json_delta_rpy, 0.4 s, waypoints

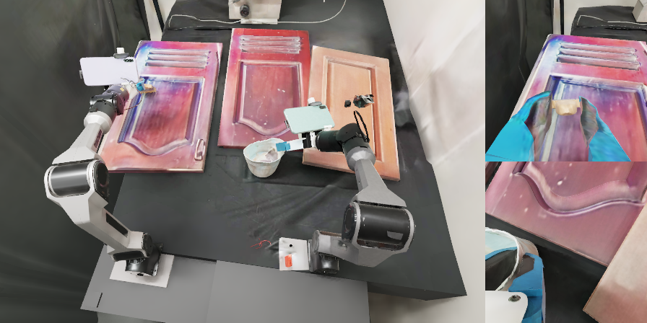R 329 -163 92, 46 42 -78, 34 -90 -28, 7. L 575 344 162, 85 6 -52, 8 -100 1, 24. Camera -160 -35 883, 48 0 -88, -1 -100 -1

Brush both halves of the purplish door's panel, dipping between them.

{"right": {"position": {"x": 0.0, "y": 0.3, "z": 0.4}, "rotation": {"roll": -0.2, "pitch": -0.4, "yaw": 0.3}, "grip": 0.04}, "left": {"position": {"x": 18.5, "y": -7.0, "z": -6.1}, "rotation": {"roll": -0.3, "pitch": 0.4, "yaw": -1.1}, "grip": 0.00}}
